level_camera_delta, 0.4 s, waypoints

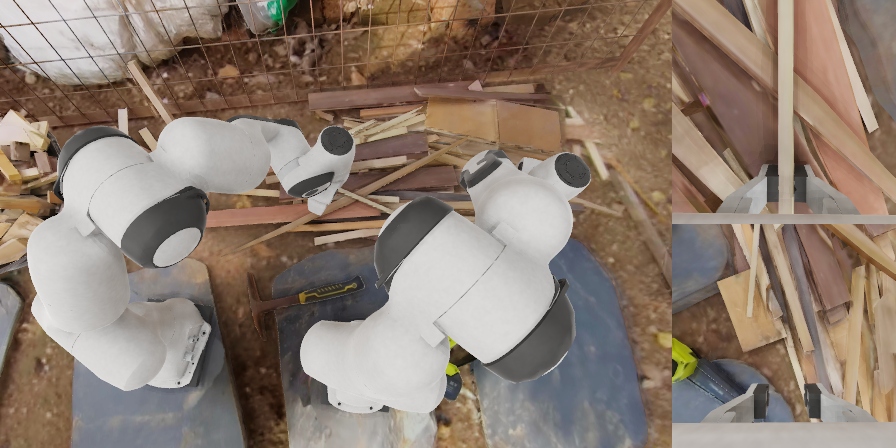R 418 919 244, 1 100 0, 29 0 96, 31. L -19 1013 344, -8 100 -1, -40 -4 -92, 11. Camera 1098, 0 97 23, 100 0 0

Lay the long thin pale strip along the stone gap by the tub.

R500500500500500500501 L500480500500500501489
